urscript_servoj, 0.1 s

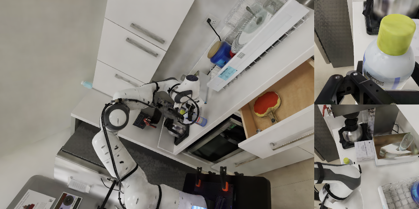R joints -26 31 19 -114 47 112 40, 536 117 117, -16 84 -52, 98 17 -2, 75. Camera 0 -766 542, 49 86 -16, 30 -34 -89
servoj([-0.4564, 0.5438, 0.3315, -1.9916, 0.8282, 1.9561, 0.6903])
rq_move(38)

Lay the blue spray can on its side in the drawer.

servoj([-0.4578, 0.5447, 0.3335, -1.9982, 0.8309, 1.9608, 0.6709])
rq_move(156)
